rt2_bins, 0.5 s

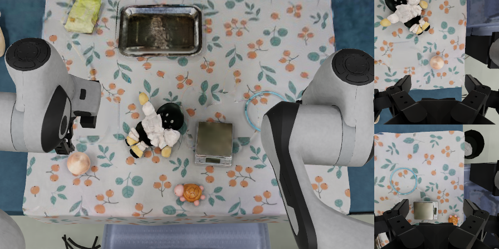R 339 -254 322, 2 0 -100, -100 0 -2, 85. L 321 253 307, -4 2 -100, -100 -1 4, 85. Camera -1 -19 1278, 34 2 -94, 6 -100 0

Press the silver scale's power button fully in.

0 129 155 98 128 129 128 180 128 128 128 128 128 128 0
